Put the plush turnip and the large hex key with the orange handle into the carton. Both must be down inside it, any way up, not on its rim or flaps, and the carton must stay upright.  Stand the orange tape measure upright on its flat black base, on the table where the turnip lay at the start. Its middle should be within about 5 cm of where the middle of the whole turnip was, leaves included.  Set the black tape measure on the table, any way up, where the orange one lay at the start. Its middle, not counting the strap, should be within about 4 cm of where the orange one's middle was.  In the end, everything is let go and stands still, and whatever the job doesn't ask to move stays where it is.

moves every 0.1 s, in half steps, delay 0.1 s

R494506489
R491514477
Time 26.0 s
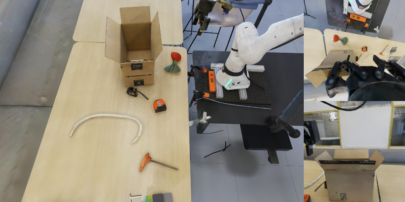C562 R556684453484598484513486402085e684635445

R483524458501502499500
R474534441501504499500
R461552411503508497500
R451566390503508497500
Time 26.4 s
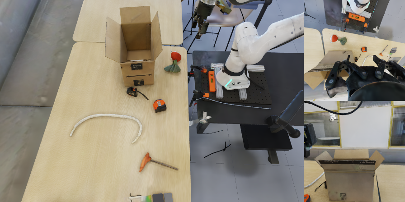C562 R554687447486598485513487402085e683634445

R444580372504510496500
R439586362506510494500
R438590358504510493500
R438590355503510494500
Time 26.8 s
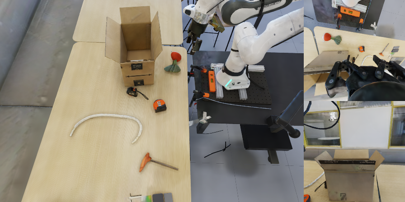C562 R547697429487598488510489401085e676628445

R438588355503510494500
R438588355503510494500
R437584353503510494500
R435582349501510493500
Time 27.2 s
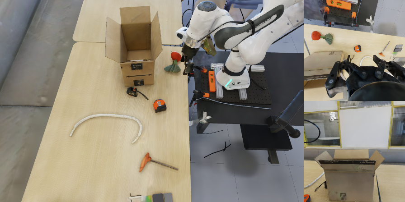C562 R540709410488599491507491401085e663620443

R434582345501510493500
R432582341499510493500
R432584341500510494500
R429584344501510493500
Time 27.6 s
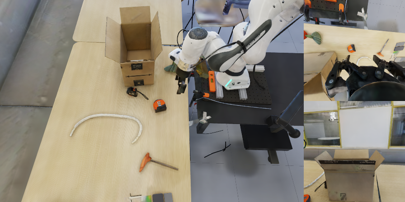C562 R532722386490599493502493400085e640613437

R428584345503510494500
R427586344500510494500
R427590344500510494500
R429594344499512496500
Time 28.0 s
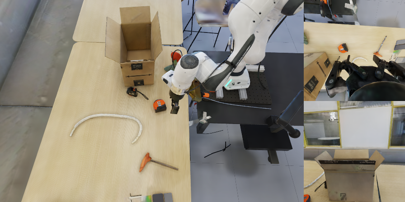C562 R525734364491600496499496400085e615614431

R431600342499514496500
R435604341499514496500
R436610345501516496500
R438616352503518497500
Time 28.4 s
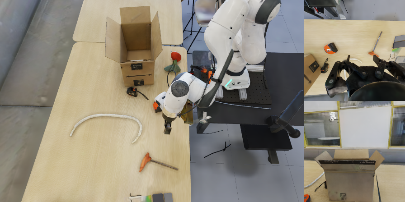C562 R518745345492600496495496400085e592622425

R439622362507520499500
R441626369508522500500
R444628377510524501500
R447628386510524501500
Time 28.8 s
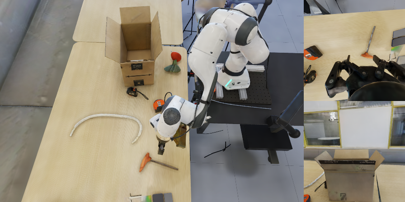C562 R511764322493600497485496401085e575641410

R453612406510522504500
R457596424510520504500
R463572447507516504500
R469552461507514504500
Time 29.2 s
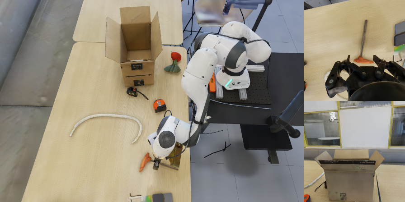C562 R507781308493600500476498403085e570658397

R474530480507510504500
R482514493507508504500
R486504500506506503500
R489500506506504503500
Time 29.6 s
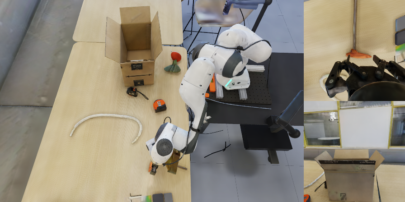C562 R505786303492600500472498404085e569667393

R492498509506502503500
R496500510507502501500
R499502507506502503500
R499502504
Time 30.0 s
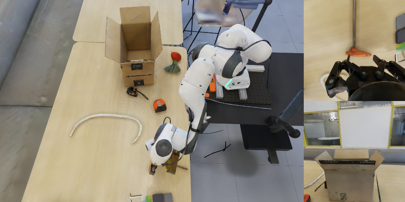C562 R504786304492600502471499404085e569667392

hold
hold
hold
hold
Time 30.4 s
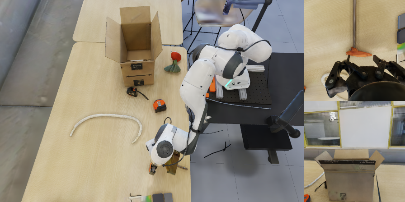C562 R503786304491600503471500404085e569667392

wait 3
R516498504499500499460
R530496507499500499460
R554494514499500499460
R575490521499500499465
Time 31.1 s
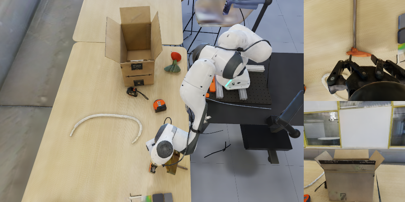C562 R504786304491600504471501404068e570667392

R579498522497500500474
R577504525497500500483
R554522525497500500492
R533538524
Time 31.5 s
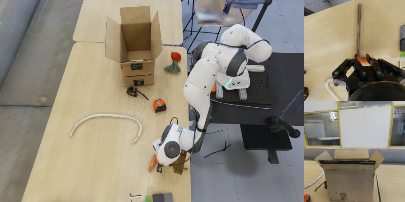C562 R514789306492600505470502405037e571663392

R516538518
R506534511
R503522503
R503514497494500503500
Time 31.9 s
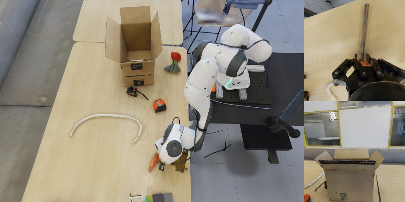C562 R516794309493600505470503405037e571663392

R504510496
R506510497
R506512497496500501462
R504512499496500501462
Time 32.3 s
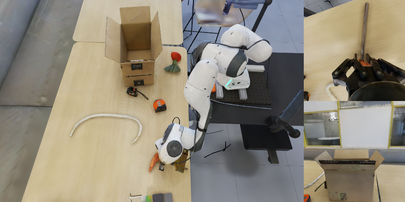C562 R516794308492600505470502405036e571664391

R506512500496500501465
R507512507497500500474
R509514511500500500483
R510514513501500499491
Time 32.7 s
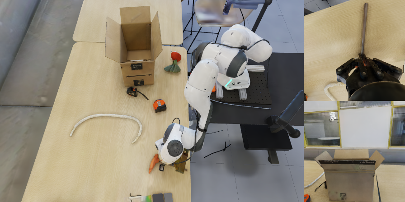C562 R515794307491600502470499405009e572664391

R510514513501500499491
R510514513501500499491
R510514513
R510514513
R510514513
R510514513
R510514513
R510514513
R510514513
R510496513
R510480513
R510440518501504499491
R510402524503508497491
R505356547504516499491
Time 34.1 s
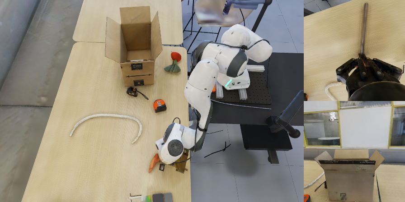C562 R515793307491600503469500405009e572662392

R501322571506524497491
R498310599506530497491
R500310620506534497491
R498324636506534497491
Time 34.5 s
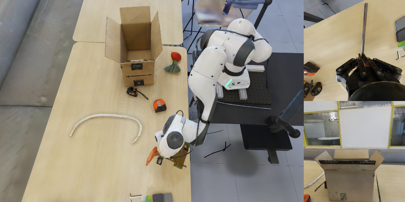C562 R512773314490599505459500409009e576649398

R500336643504534496491
R500348648504532496491
R498354650503532497491
R497360649503530497491
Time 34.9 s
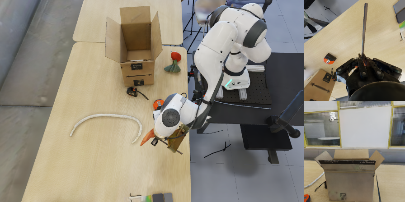C562 R507752333491599509444502417009e583634409

R496362647503530497491
R497366646503528497491
R496368644500528497491
R494372643500526497491
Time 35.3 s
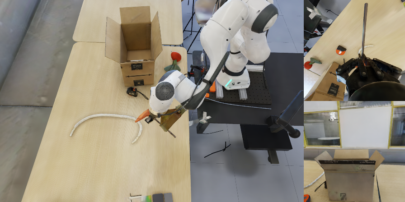C562 R502737352492599512432503426009e590625419

R493376644500526497491
R491382643500524497491
R491388643497522497491
R490396644497522497491
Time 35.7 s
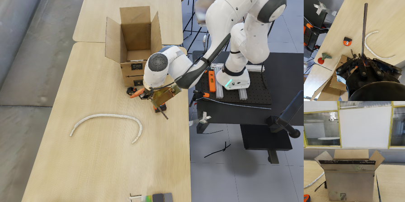C562 R496719378493598516419503441009e599618428

R490402647497522497491
R489410649496522496491
R488416646494520497491
R487422647494520497491
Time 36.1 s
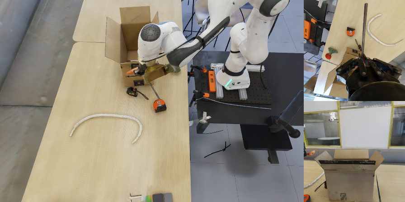C562 R491707403494598518411503454009e604615435

R484426647494520497491
R481434647493520496491
R479438647493520496491
R476448647491520497491
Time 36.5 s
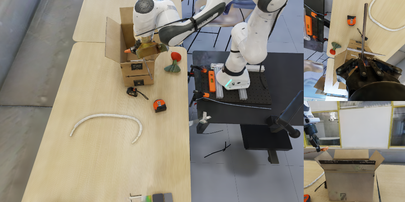C562 R487701426496598518406502466009e606614439

R473454647491520497491
R470464647491520497491
R464472647490520496491
R462484647490520496491
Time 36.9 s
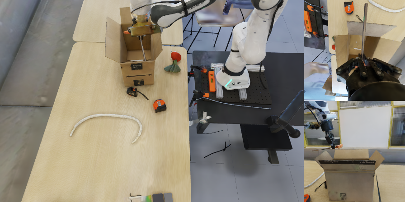C562 R483696455498598518402501483009e605615443

R459490647491518494491
R460496635491516494491
R461498619490512496491
R464496585490508496491
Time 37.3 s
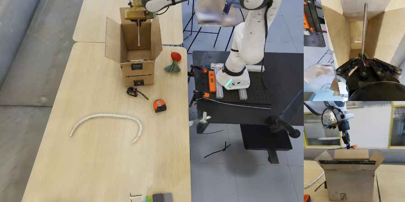C562 R479697481501599516400501496009e597617447

R469492560491504497491
R475486523491498497491
R482482499491494497491
R487478485491492497491
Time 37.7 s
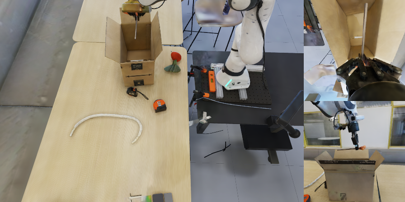C562 R477699493502599515400502503009e591620449

R490478482493492499491
R493478482493492499491
R493480482493492499491
R494482483493494499491
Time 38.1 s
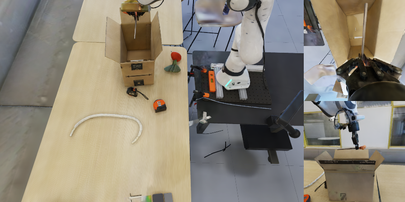C562 R476698493503599514400502502009e590621449

R494488489496496499491
R496496496
hold
R500504503
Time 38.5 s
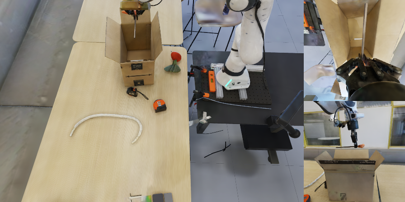C562 R475696491503599512400503500009e590621449

R501504501
hold
hold
hold
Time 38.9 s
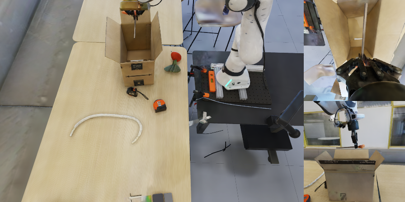C562 R475696491503599512400503500009e589621450

hold
R501512501
R501526501
R500548503500498500491
R499568504
R494596506499496499491
R493616507
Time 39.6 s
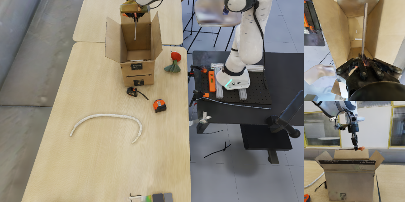C562 R475702491505599512400505499009e587622450

R496638507499496496491
R499650507500498494491
R503658506501498493491
R503658506501498493491
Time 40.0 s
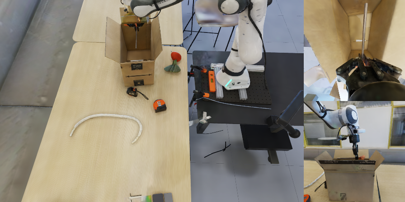C562 R475718492509599511400509499009e583625450

R504658504501500493491
R506656506501500493491
R506654506503500494491
R506654506503500494491
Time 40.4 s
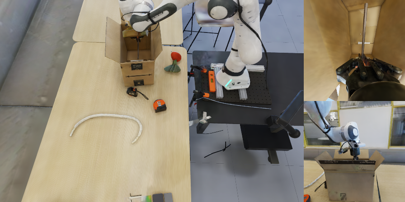C562 R477744492516598511401516498009e573633451

R506648506503502494491
R506642506503502494491
R501624507504502496491
R496606507503502497491
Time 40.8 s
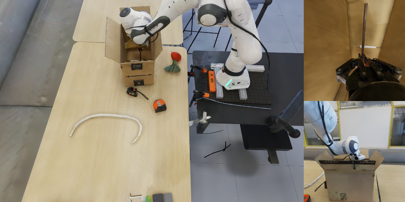C562 R480767493521597511402522497009e565641452

R492586506
R490572507503504500491
R490558507
R490548507
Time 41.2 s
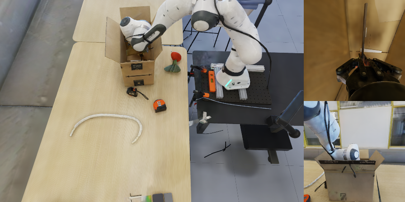C562 R481780493525596511403525497009e559649452

R490536504504502504491
R490528504504502504491
R492520503504502504491
R492514503504504504491
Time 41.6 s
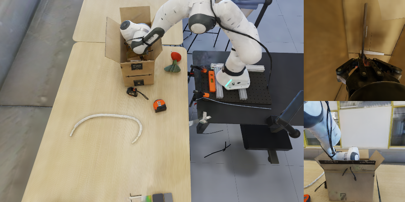C562 R481785493525596511403526497009e557652453

R492510503504504504529
R492508503504504504529
R492506503504504504528
R493506501504504504520
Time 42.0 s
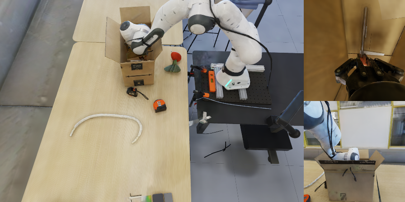C562 R480786493525596512403526497022e556653453

R494508503504502504511
R496508501
R497508503
R499506501
